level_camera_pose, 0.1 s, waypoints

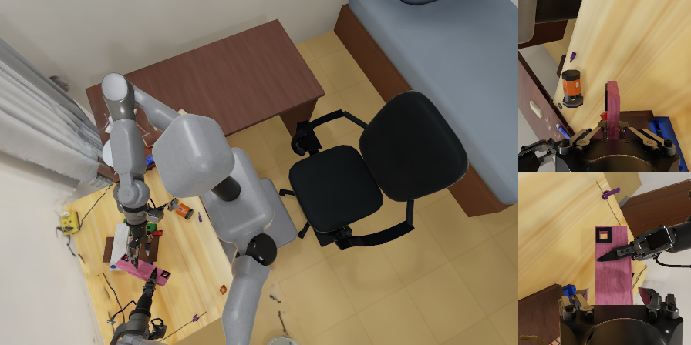R -446 1018 -26, -11 67 -73, -16 -74 -66, 72. L -412 1069 -66, -8 67 74, -37 67 -65, 13. Camera 1188, 0 95 31, 100 0 0
R388755244489567427484426434072 L397767233492567574463567435013

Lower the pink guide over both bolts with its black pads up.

L397767233492567573463566435000
